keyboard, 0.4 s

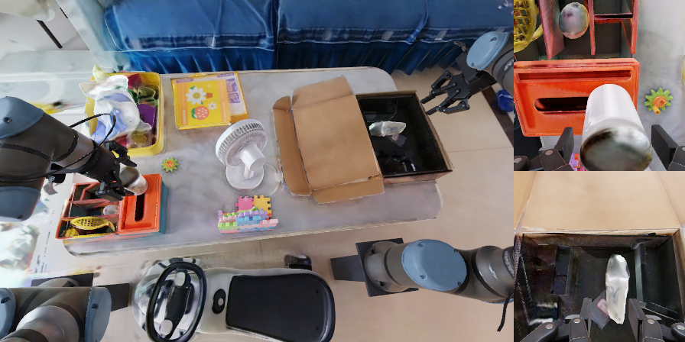R 602 621 501, -41 91 -5, -11 0 99, 41. L -297 658 236, 24 97 3, -10 0 99, 80. Camera 827, 7 92 38, 100 -7 0

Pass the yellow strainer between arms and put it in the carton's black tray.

L> a9 r30 s3 z2
